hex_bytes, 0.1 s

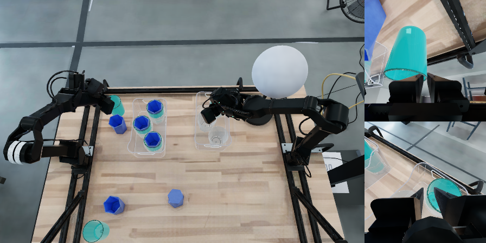R 132 895 517, -39 71 58, 80 -5 60, 21. L -347 918 563, 44 74 51, -80 6 60, 6. Camera 1018, -1 90 43, 100 1 0

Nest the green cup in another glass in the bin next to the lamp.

8387DA77F82A7FC7D3B9977D7F876F800800800FFF
